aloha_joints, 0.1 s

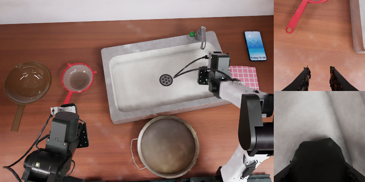R joints -1 110 55 2 6 2, 449 -277 30, 61 -11 -79, -11 -99 6, 47. L joints -16 41 43 -59 -12 -17, 197 232 176, 56 6 -83, 10 -100 0, 21. Camera 19 34 909, 38 -1 -93, -4 -100 -1
[-0.281, 0.720, 0.746, -1.026, -0.209, -0.301, 0.24, -0.020, 1.928, 0.968, 0.042, 0.102, 0.030, 0.54]

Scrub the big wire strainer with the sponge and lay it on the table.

[-0.281, 0.720, 0.746, -1.026, -0.209, -0.301, 0.24, -0.043, 1.923, 1.092, -0.267, 0.047, -0.023, 0.06]
